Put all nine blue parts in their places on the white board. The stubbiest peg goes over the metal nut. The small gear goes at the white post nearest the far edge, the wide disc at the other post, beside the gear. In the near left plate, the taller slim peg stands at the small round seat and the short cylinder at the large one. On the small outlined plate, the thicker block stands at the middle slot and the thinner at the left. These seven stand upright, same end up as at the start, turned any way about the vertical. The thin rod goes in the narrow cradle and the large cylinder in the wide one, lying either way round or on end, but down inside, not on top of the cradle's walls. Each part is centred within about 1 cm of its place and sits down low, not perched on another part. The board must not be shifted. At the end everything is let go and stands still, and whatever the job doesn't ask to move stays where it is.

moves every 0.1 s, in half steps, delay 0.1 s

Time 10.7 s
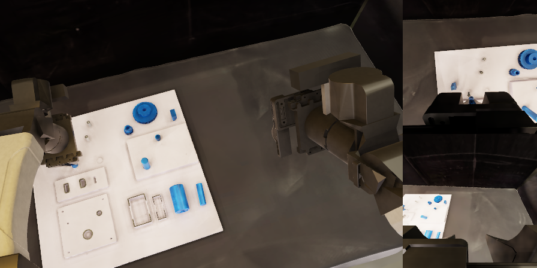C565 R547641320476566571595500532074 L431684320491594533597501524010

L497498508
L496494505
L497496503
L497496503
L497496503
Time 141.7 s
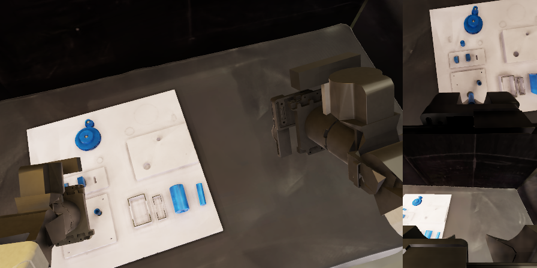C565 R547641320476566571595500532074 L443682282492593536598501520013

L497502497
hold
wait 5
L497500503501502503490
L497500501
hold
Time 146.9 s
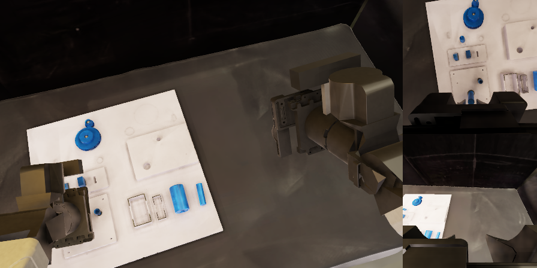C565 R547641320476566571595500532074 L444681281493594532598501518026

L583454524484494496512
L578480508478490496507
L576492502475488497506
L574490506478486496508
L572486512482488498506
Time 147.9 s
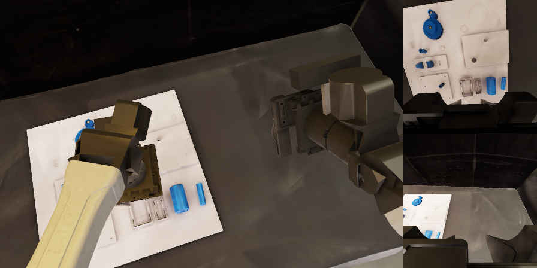C565 R547641320476566571595500532074 L475673295497598517598500519047

L572508514484488498500
L551504502486490497500
L539508497486490497500
L533510497488492498500
L535514504491492497500
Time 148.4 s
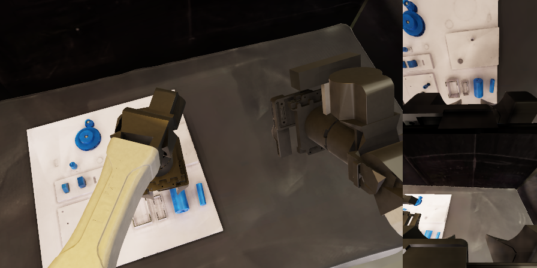C565 R547641320476566571595500532074 L486675299496599510598501522047

L535516502491494497500
L530510498491496497500
L522508498495496496500
L516510497497496497500
L512512496497496497500
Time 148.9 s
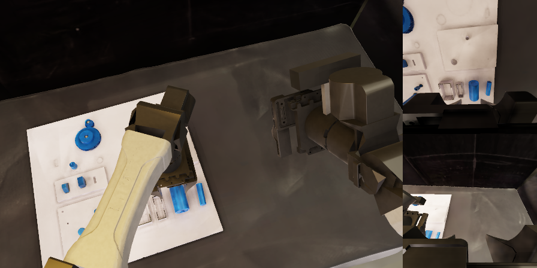C565 R547641320476566571595500532074 L489678300497600506597502524047

L511518498
L513522499
L513520500
L512512502
L514508503
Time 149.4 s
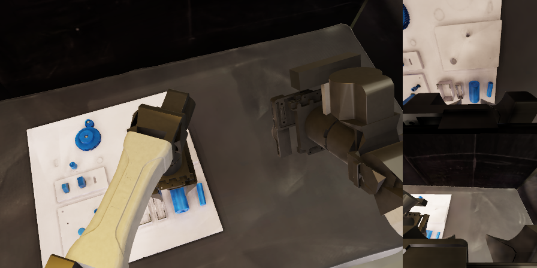C565 R547641320476566571595500532074 L489681299497600504597502524047

L512506502
L513506500
L511506498
L509506499
L507506498
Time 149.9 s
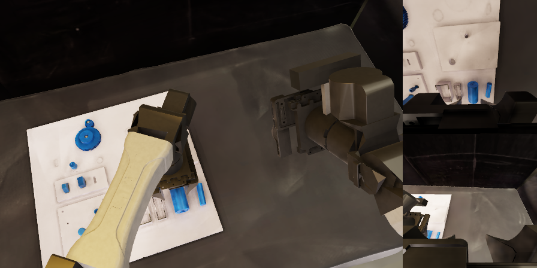C565 R547641320476566571595500532074 L490681300498600505597501525047

L504502500
hold
hold
hold
hold
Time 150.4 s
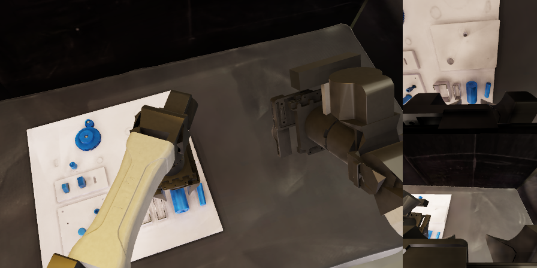C565 R547641320476566571595500532074 L491681299498600504597501525047

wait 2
L500510500
L500520500498500499500
L500528500
L502522501
L501520503
L501516503500498500500
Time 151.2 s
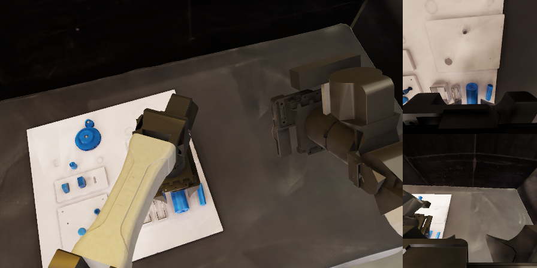C565 R547641320476566571595500532074 L491685299498600503597501525047

L501518503
L502518501
L502520501
L502518501
L501512503
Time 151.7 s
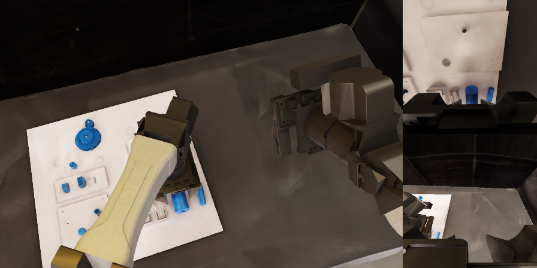C565 R547641320476566571595500532074 L492688299498600503597501526047

L499508502
L500504500
hold
hold
hold
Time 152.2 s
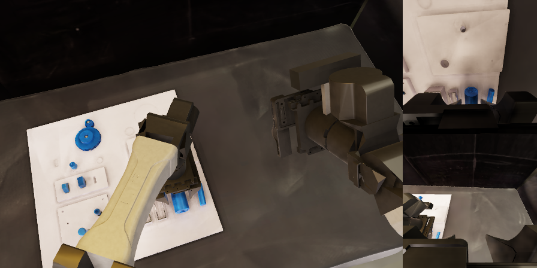C565 R547641320476566571595500532074 L492689299498600503597501526047

hold
hold
hold
hold
hold
L499498502500500500460
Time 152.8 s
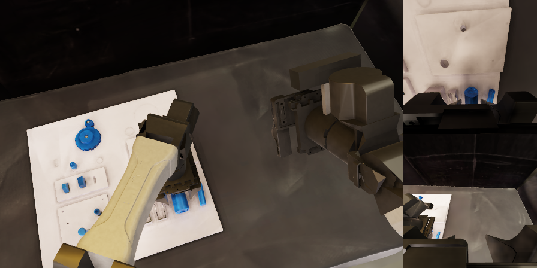C565 R547641320476566571595500532074 L492689299498600503596501526047

L499498502500500500460
L499498502500500500466
L499498502500500500472
L499498502500500500472
L499498502500500500472
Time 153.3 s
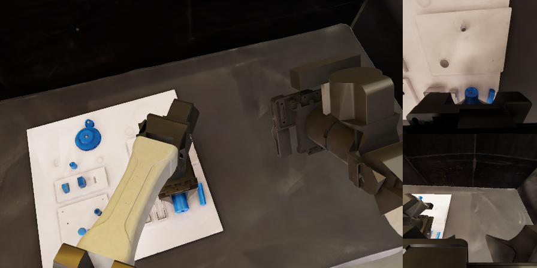C565 R547641320476566571595500532074 L492689299498600503596501526029

L497480501
L498464499
L477442494498498499490
L454432485494496498490
L429442472490496498490
L412446467492496497490
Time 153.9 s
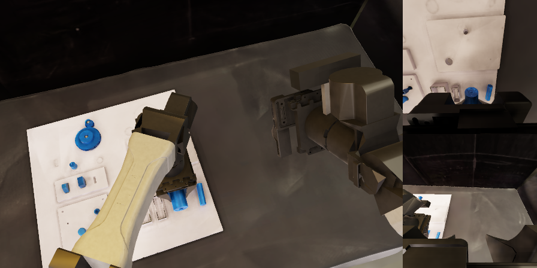C565 R547641320476566571595500532074 L490684299498600501596501527029

L411448469495498496490
L443452477
L459464483501504496490
L466480481501506496490
L467486479500506496490
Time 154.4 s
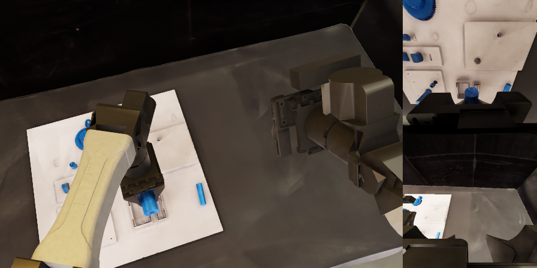C565 R547641320476566571595500532074 L476680295499600495595503532029

L467484486
L469478497508502496490
L479480499510502497490
L489484500510502497490
L493490502508502496490
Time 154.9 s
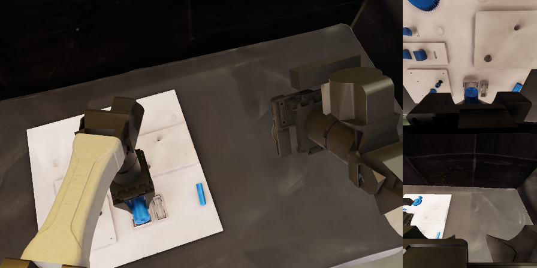C565 R547641320476566571595500532074 L471682292500600491595503532029

L495494502508502496490
L495496502508504496490
L495494502507504498490
L494488504509502499490
L494482504509502499490
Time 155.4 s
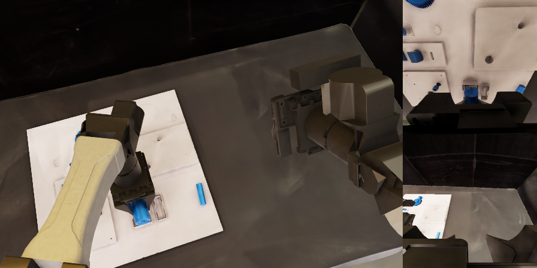C565 R547641320476566571595500532074 L471684292500600491595503531029

L495482502507502498490
L493480502507502498490
L493480502507502498490
L495480502507502498490
L495484502
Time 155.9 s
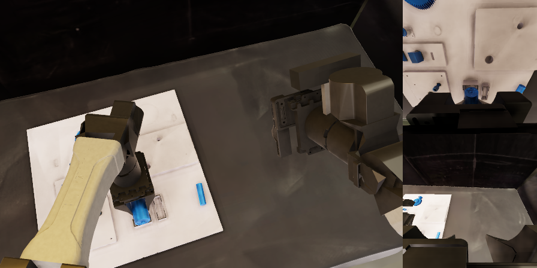C565 R547641320476566571595500532074 L471684292500600493595502531029

L497490501
hold
L501504498
L501506496
L501504498
L501504498
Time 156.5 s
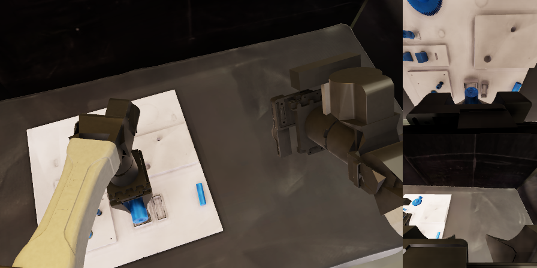C565 R547641320476566571595500532074 L470682293501600495595501530029

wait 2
L502506501
L499510502
L499514502
L500520500
L499522504
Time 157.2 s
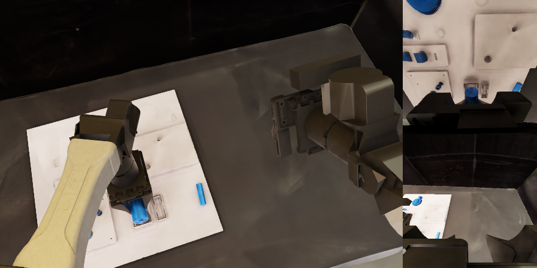C565 R547641320476566571595500532074 L471683292501600495595501530029

L497522508
L498522512
L496524511
L497530509
L498536506
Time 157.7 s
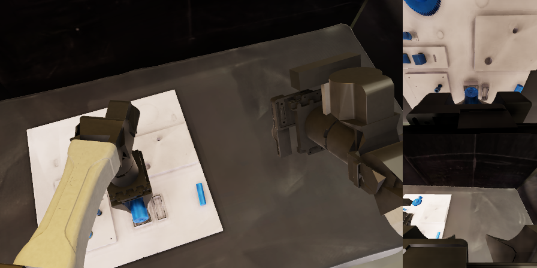C565 R547641320476566571595500532074 L470684293501600497595500530029

L499540504
L500542500494500500490
L500500500500500500490
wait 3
L500496500
L500492500
L500488494497500501490
L502482488494500500490
L501484492
L502486494
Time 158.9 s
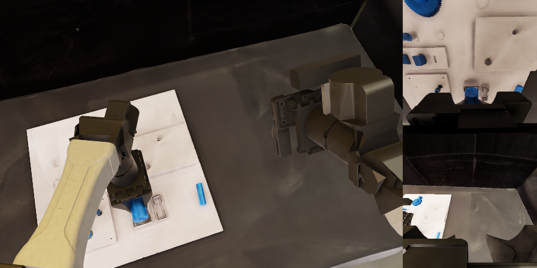C565 R547641320476566571595500532074 L470683293501600496595500530029

L503490499
L502492501
L501492503
L501494503
L501496503
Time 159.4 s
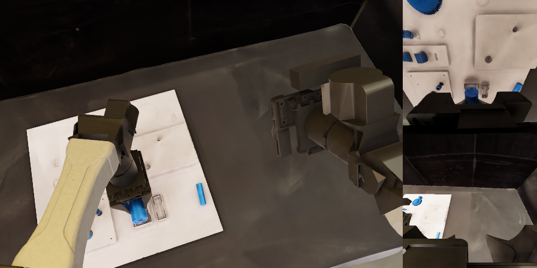C565 R547641320476566571595500532074 L470682293501600495595500531029

hold
hold
hold
hold
hold
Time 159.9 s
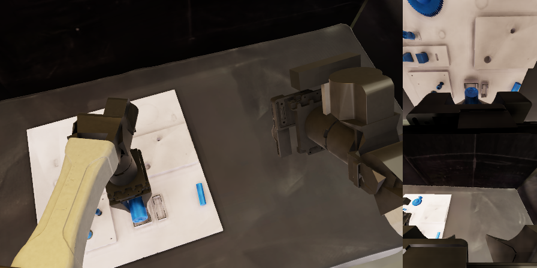C565 R547641320476566571595500532074 L470681293502600496595500531029

hold
L501508496
L502512494499500502490
L501514492
L499518491
L498520493
L497520501
L496522505
L495522509
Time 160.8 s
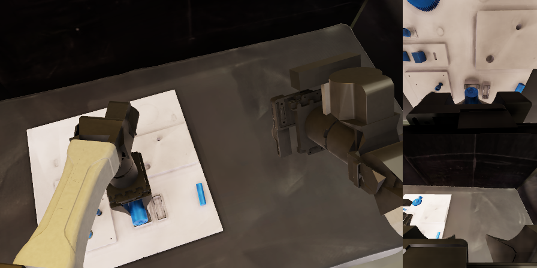C565 R547641320476566571595500532074 L470684292501600494595500531029

L494524511
L495530507
L498534506
L499534504
L497534501
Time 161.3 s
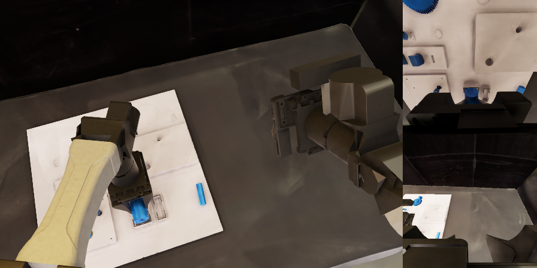C565 R547641320476566571595500532074 L470685293502600495595500531029

L497536497
L496534499
L496530499
L496526499
L496524499
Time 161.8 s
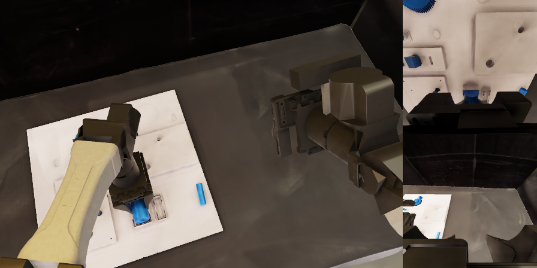C565 R547641320476566571595500532074 L470687294502600496595500531029

L496524499
L498522499
L498516499
L500500500
hold
L500498500
hold
L500498500500500500515
L500498500500500500515
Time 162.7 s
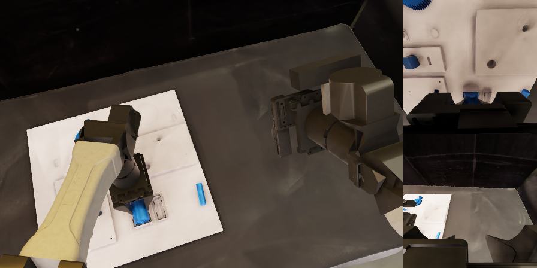C565 R547641320476566571595500532074 L470688293502600495595500531029

L498498499500500500515
hold
L506500502
L506500502
L504500501
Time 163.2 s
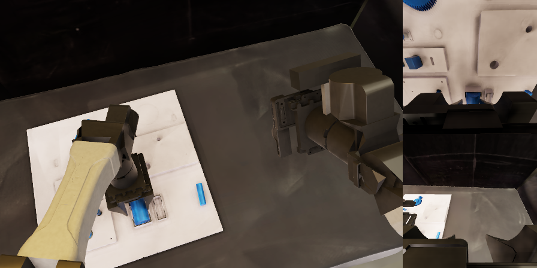C565 R547641320476566571595500532074 L469688293501600495595501531043

L504500501
L504500501
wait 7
L502480501
L504462501
L527442508508504501500
L545426510511504504500
L565436509511504506490
L572446507512504509490
L566462507510500508500
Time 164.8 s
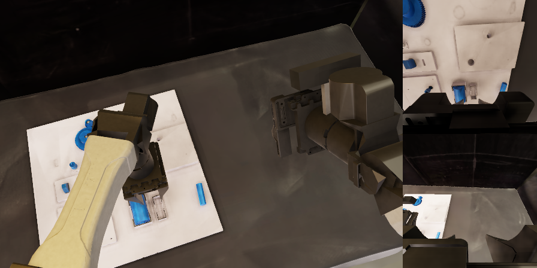C565 R547641320476566571595500532074 L480680298503600504597496525032

L559484507508498512500
L553496511508496512500
L550500514508496514500
L526498510505494510500
L517502513507494511500
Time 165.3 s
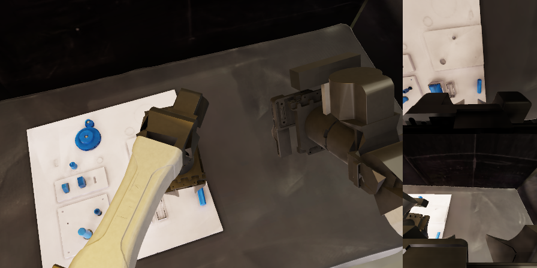C565 R547641320476566571595500532074 L496677300502599511598496520033

L508504507507494511500
L508508514508496512500
L507508515509496510500
L506504513507496509500
L496504511506496507500
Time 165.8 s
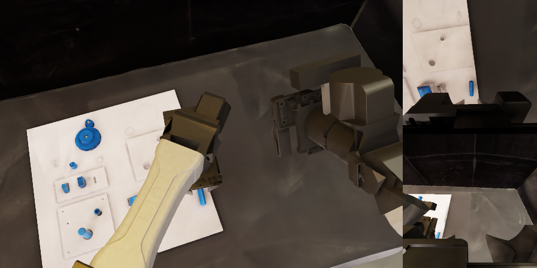C565 R547641320476566571595500532074 L504680301500599515598498518033

L487506512506494507500
L481510510504494508500
L481516506502494507500
L480518501501494509500
L479520499501494509500
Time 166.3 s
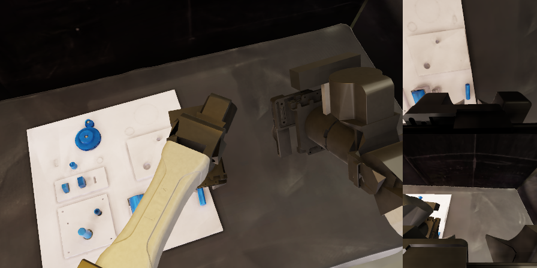C565 R547641320476566571595500532074 L506681303500598518598496518033

L480510497499496508500
L481500499502496507500
L482494502502496507500
L480494501502496507500
L479494499500496506500
